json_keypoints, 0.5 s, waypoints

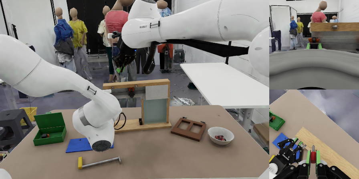R 569 48 358, 40 38 -83, 68 -73 -1, 14. L 579 136 211, 99 9 14, 9 -100 -1, 22. Camera -268 -27 581, 93 1 -37, -1 -100 -4
{"right": {"points": [521.2, 1.7, 457.6, 557.3, 60.1, 357.7, 580.5, 35.2, 357.4]}, "left": {"points": [460.2, 125.1, 194.1, 580.5, 114.7, 210.4, 576.7, 156.7, 210.6]}}

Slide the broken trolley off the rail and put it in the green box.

{"right": {"points": [521.1, 2.0, 457.8, 562.1, 55.2, 357.8, 575.7, 40.5, 357.6]}, "left": {"points": [451.2, 174.2, 205.1, 571.4, 180.0, 208.6, 568.8, 199.8, 208.2]}}
